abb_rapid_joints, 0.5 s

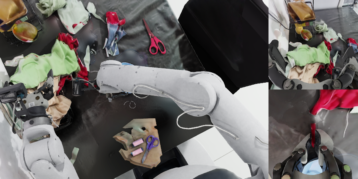R joints 2 -100 -45 -46 19 -11 39, 481 79 11, 12 25 -96, 91 -41 0, 7. L joints 71 -82 -92 -118 74 -5 -52, 557 238 320, 95 -16 -26, -16 -99 1, 121. Camera 302 11 1107, 9 -5 -99, -45 -89 0
T_ROB_R: MoveAbsJ [1.6,-100.0,-44.5,-46.1,18.9,-11.0,39.4], vmax, fine, tool0;
T_ROB_R: g_MoveTo 7.0;
T_ROB_L: MoveAbsJ [71.3,-81.5,-91.9,-118.2,74.4,-4.5,-52.4], vmax, fine, tool0;
T_ROB_L: g_MoveTo 120.6;

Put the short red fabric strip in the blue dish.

T_ROB_R: MoveAbsJ [11.4,-94.6,-42.0,-59.1,21.2,-7.9,41.5], vmax, fine, tool0;
T_ROB_R: g_MoveTo 0.0;
